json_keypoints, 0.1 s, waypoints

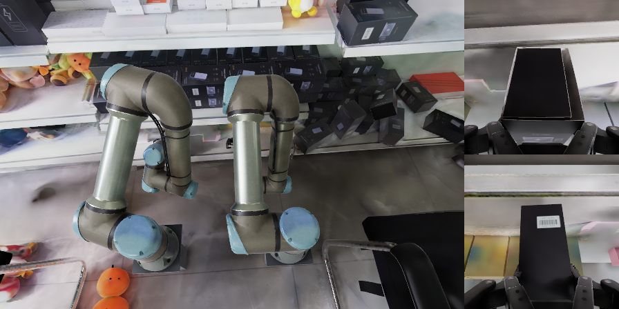R 505 -98 273, 84 2 -54, -2 100 0, 57. L 520 227 257, 70 -4 -71, 5 100 -1, 75. Camera -156 -36 1267, 49 -2 -87, -5 -100 -1
{"right": {"points": [404.0, -99.8, 337.7, 506.0, -136.4, 273.3, 504.4, -59.3, 273.2]}, "left": {"points": [435.7, 231.3, 342.2, 522.2, 274.3, 256.8, 518.0, 179.8, 257.2]}}

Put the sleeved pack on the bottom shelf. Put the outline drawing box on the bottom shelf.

{"right": {"points": [412.9, -106.6, 334.1, 515.6, -135.7, 270.3, 513.3, -70.5, 270.2]}, "left": {"points": [445.6, 224.6, 339.7, 531.5, 269.1, 254.7, 529.0, 175.6, 254.8]}}
